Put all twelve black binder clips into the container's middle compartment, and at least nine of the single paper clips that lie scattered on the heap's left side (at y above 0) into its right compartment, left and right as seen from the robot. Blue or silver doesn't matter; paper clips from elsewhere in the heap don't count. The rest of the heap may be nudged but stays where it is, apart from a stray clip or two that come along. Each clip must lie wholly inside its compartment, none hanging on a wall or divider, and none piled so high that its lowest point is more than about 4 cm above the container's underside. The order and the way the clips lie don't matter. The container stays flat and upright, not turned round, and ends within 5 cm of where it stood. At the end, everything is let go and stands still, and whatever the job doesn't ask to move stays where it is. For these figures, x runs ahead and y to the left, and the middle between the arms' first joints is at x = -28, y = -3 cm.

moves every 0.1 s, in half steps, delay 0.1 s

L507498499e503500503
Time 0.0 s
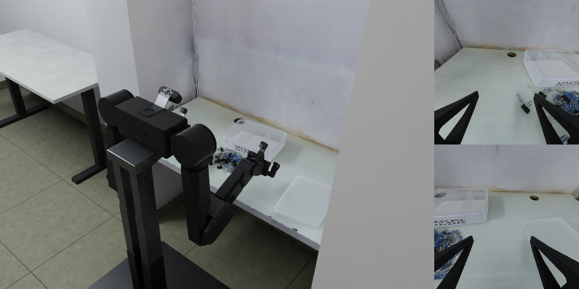C534 R557775617561536571576499435099e490787522 L470775691561535571576497435099e386787610

L528488491498506495500e510500516
L556476484496514489500e519500531
L583460478493520486500e531498552
L600452473491522485500e538494570
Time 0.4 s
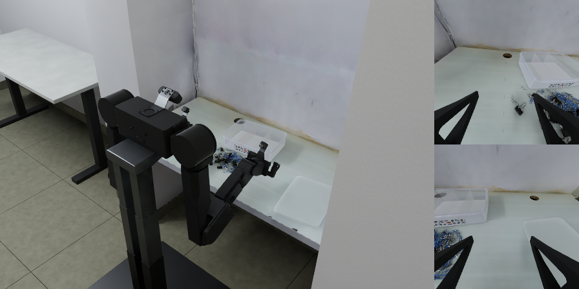C534 R557775617561536571576499435100e490787522 L476773689566535567573491432099e389787614

L613446460490528484500e544488582
L624446445489536486500e551480590
L625444434489538491500e556472598
L623450420486540498500e562460605
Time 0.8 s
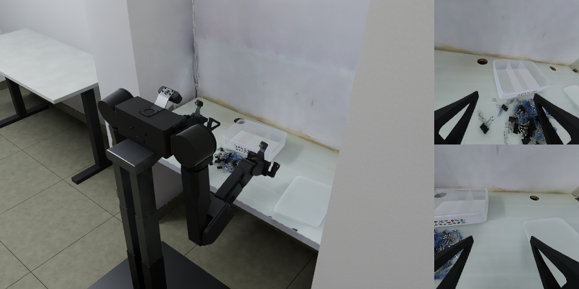C534 R557775617561536571576499435100e490787522 L498761681582532548556475421099e398784629

L615458408487544505500e565450607
L603470400488544512500e565438607
L584490400488542521500e563426606
L562508403493542530500e561414601
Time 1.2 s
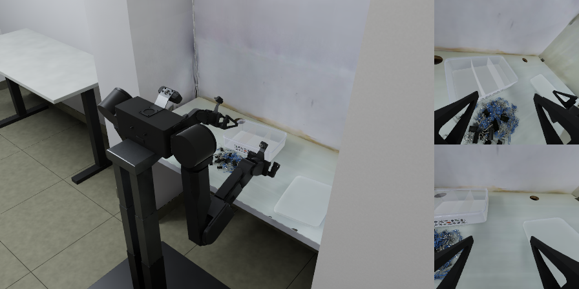C534 R557775617561536571576499435100e490787522 L521753662590540517532463413099e411773650

L539526415495536540500e558406595
L518544431498530547500e555398587
L498554451501524551500e547392579
L475564478504516554500e539390569
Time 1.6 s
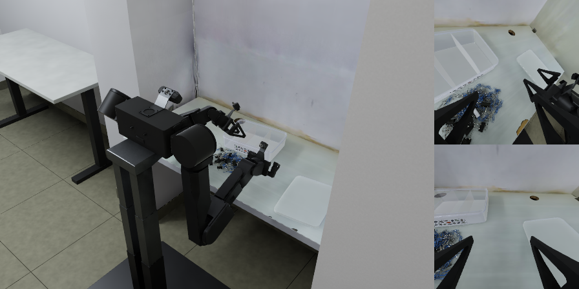C534 R557775617561536571576499435100e490787522 L527759644576565491521463409099e423754669

L457568502509510557500e530388560
L443562524511502558500e525390551
L435554541510496555500e521394540
L430544552512490552500e514400533
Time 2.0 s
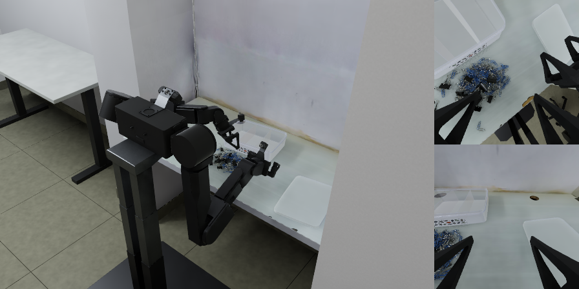C534 R557775617561536571576499435100e490787522 L518771642543590488528474408099e430733680

L428536561513486548500e508410526
L431524559512486541500e504420520
L438516558511486534500e500432513
L446510550507486528500e499444511
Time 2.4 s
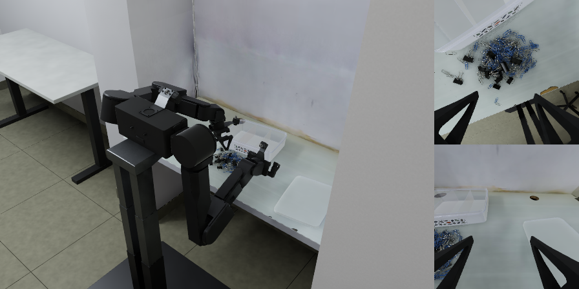C534 R557775617561536571576499435100e490787522 L504777652513599496543491410099e432716685

L459506541506488520500e499460506
L476504529505494513500e498476504
L490504513502498505500e500490500
L495504506
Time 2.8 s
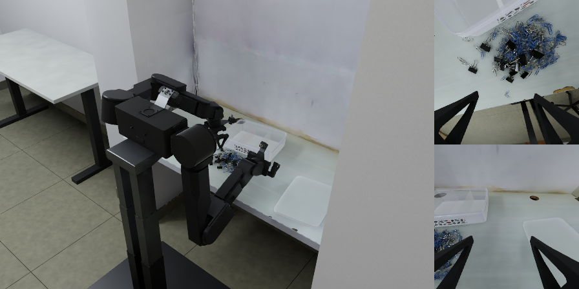C534 R557775617561536571576499435100e490787522 L497777658501600499549499413099e432709687

L496504505
L496504505
L496504505
L494504504
L496502505
L497502503
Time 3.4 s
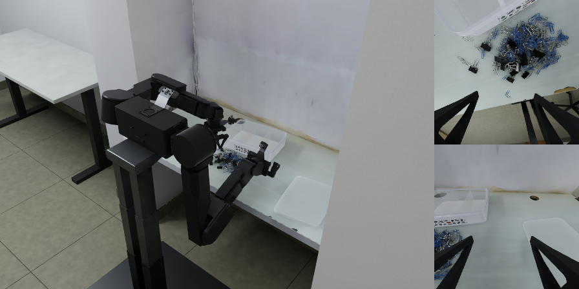C534 R557775617561536571576499435100e490787522 L497778658500600499549499413099e432708687

hold
hold
hold
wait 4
L510506507498514495460
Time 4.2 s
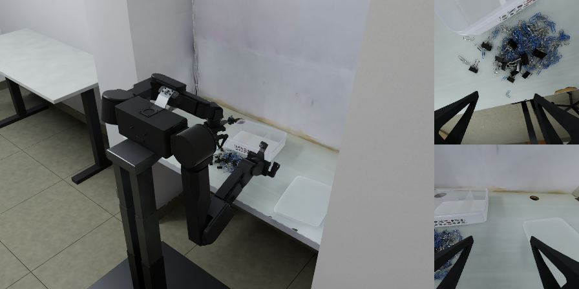C534 R557775617561536571576499435100e490787522 L496778658500600499549499413099e432708687

L522512510497528488460
L524518520499526484460
L524520520499528484472
L522524514498528486487
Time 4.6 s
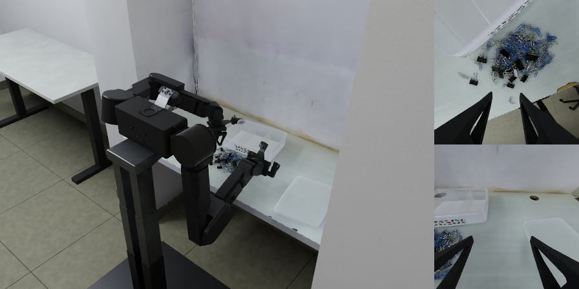C534 R557775617561536571576499435100e490787522 L501779660510599496530494405043e429708688

L523524517500528485500
L523522517503528484500
L522524519503526484500
L521528516502528486500
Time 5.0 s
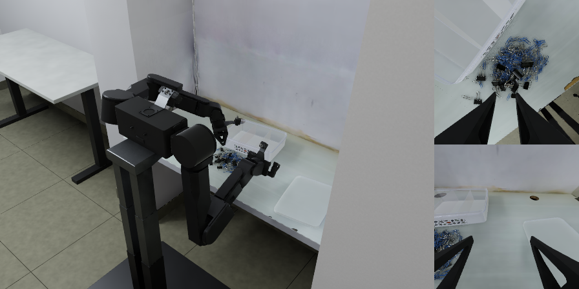C534 R557775617561536571576499435100e490787522 L507781662522597493505492400035e427710688

L520528518504528486500
L519526520505526485500
L520526518506526483500
L519534515506522487500
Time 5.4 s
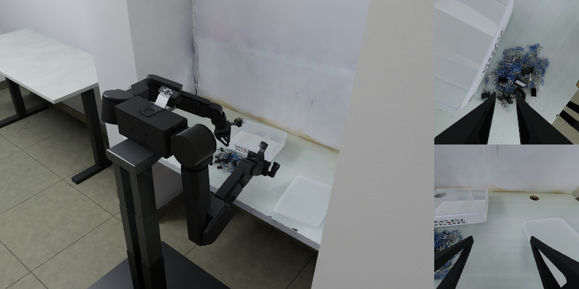C534 R557775617561536571576499435100e490787522 L513784664534593489481495402035e427711688

L517536512504516491500
L513530506504510495500
L510526492
L512524483
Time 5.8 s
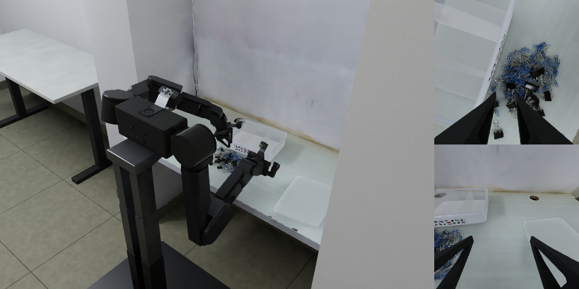C534 R557775617561536571576499435100e490787522 L515788668539592489472500404035e427712688

L510524483
L509524484
L510522487500504500500
L510524487
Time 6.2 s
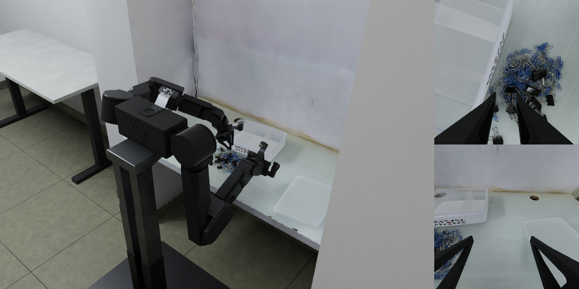C534 R557775617561536571576499435100e490787522 L517791668539591489471500404035e429714687

L508522486
L504516486
L504510486
L504508486
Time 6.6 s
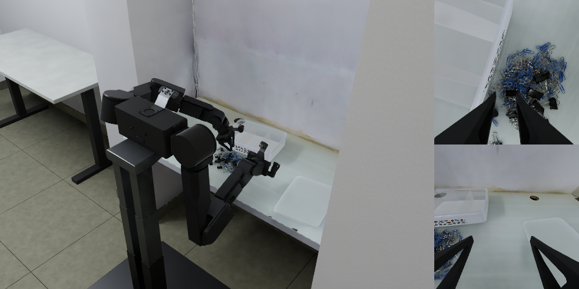C534 R557775617561536571576499435100e490787522 L518793668539591489471500404035e430715686

L504508486
L504508486
L504508486
L503508488
L500504496
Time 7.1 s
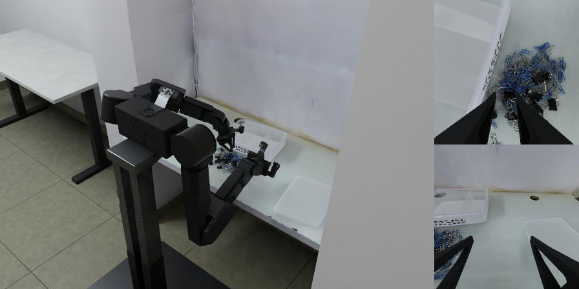C534 R557775617561536571576499435100e490787522 L518794666539591488470500404035e431715686

hold
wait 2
L493502501504502511491
L488506503509502519491
L496502500509502515500
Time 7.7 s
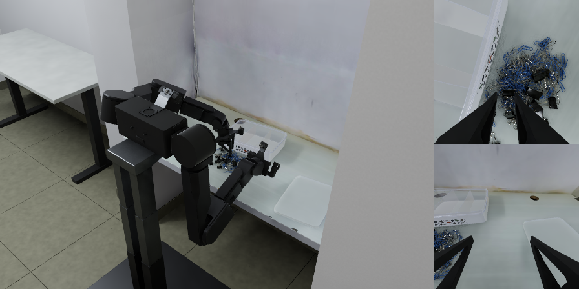C534 R557775617561536571576499435100e490787522 L516796666533594490469500405029e432715685

L501492498506502516500
L496492505508502521500
L498494508509502515500
L498494504507500514500
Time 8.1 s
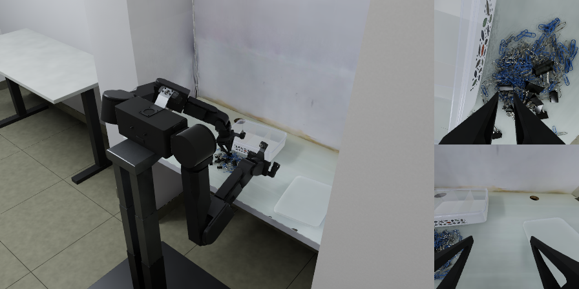C534 R557775617561536571576499435100e490787522 L514797666519598494467501406026e437714684

L489498504508500521500
L497496503506502516500
L501494503507502514500
L493498506509500519500
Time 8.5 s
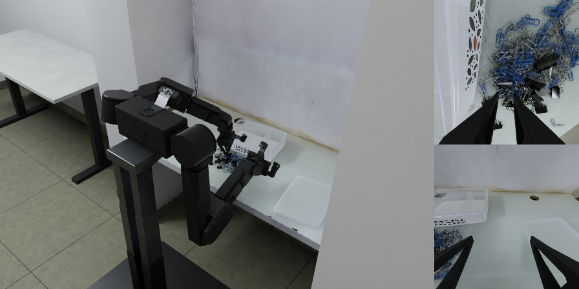C534 R557775617561536571576499435100e490787522 L511798666506600499466501406026e441712682

L498496504506500511500
L506500501502500505500
L502504505502500505500
L503502503
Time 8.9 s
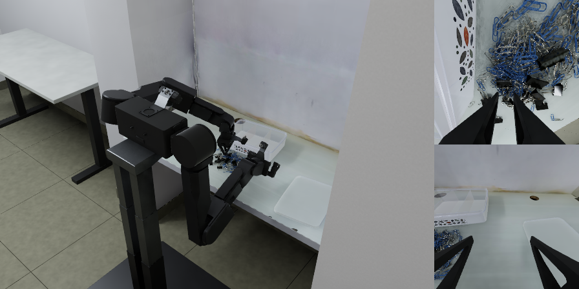C534 R557775617561536571576499435100e490787522 L510799667497600503465502406026e445712681

L503504499
L503508499
L503508499
L503510499
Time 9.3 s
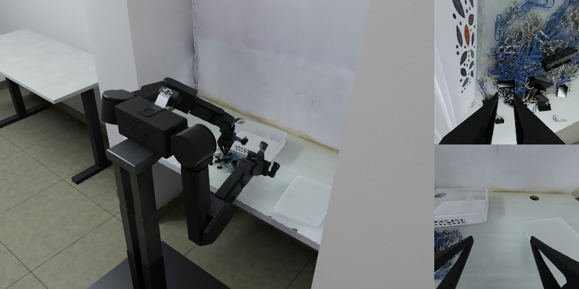C534 R557775617561536571576499435100e490787522 L510800668497600503465502406026e446712680

L502514496
L499516497
L500500500
L500500500
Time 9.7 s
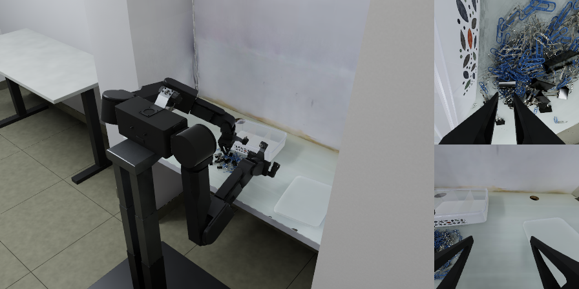C534 R557775617561536571576499435100e490787522 L511800668497600503465502406026e446712680

L500498500
hold
L503502497501500498473
L505506494501500498473
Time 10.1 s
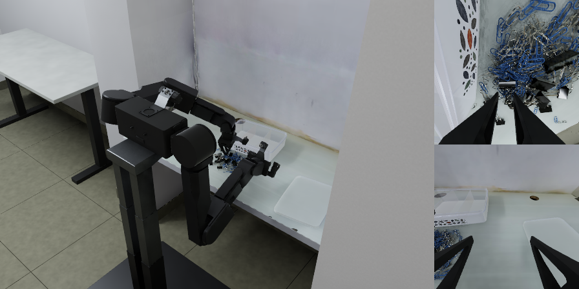C534 R557775617561536571576499435100e490787522 L511800668497600503465502406019e446712680

L501504494500500500488
L499506493500500500490
L499504493499500502490
L499506493499502502490
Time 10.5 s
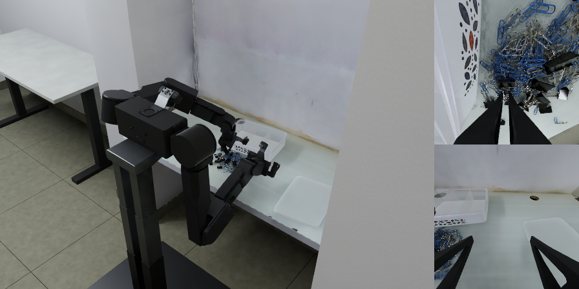C534 R557775617561536571576499435100e490787522 L511800668498600504465503406010e446712680

L500506491
L499504493
L499504493
L499506493
L499504493
L499504493
L499504493
L499504493
L499506493
L499506493
L498504495
L498504495
L498504495
L500474496501502498490
L501444494
L503406495508508493490
L507376510514512484490
